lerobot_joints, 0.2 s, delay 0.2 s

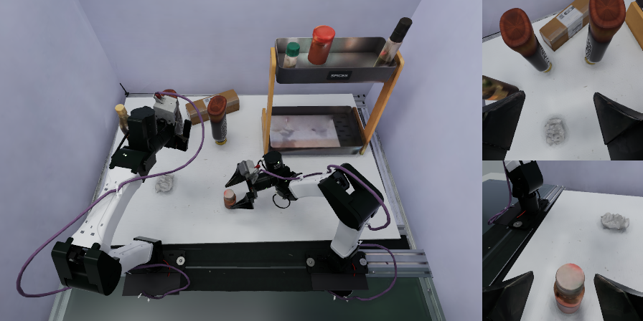R joints 39 103 42 38 -65 -20, 202 54 97, -27 95 -14, 96 27 -2, 80. L joints -12 66 62 -21 3 10, 363 234 264, 89 -21 -40, -29 -95 -13, 95. Camera -161 19 949, 51 0 -86, 0 -100 0
{"right_j1.pos": 38.7, "right_j2.pos": 102.9, "right_j3.pos": 41.9, "right_j4.pos": 37.9, "right_j5.pos": -65.0, "right_j6.pos": -19.8, "right_grip.pos": 84, "left_j1.pos": -12.2, "left_j2.pos": 66.3, "left_j3.pos": 61.7, "left_j4.pos": -20.6, "left_j5.pos": 3.1, "left_j6.pos": 9.8, "left_grip.pos": 100}

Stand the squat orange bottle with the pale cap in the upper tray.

{"right_j1.pos": 38.7, "right_j2.pos": 103.1, "right_j3.pos": 42.9, "right_j4.pos": 37.6, "right_j5.pos": -62.6, "right_j6.pos": -18.8, "right_grip.pos": 85, "left_j1.pos": -12.2, "left_j2.pos": 66.3, "left_j3.pos": 61.7, "left_j4.pos": -20.6, "left_j5.pos": 3.1, "left_j6.pos": 9.8, "left_grip.pos": 99}
